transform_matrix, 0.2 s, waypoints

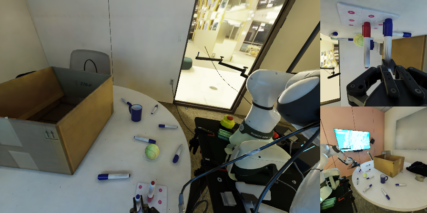R 471 364 108, 40 -89 -23, 91 41 -1, 17. Camera 445 532 553, 4 -85 -53, -98 -13 14
matrix: -0.102 0.910 0.401 0.471 0.209 0.414 -0.886 0.364 -0.973 -0.007 -0.233 0.108; gripper: 0.017

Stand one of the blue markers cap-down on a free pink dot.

matrix: -0.104 0.910 0.402 0.470 0.210 0.415 -0.885 0.364 -0.972 -0.008 -0.234 0.109; gripper: 0.042
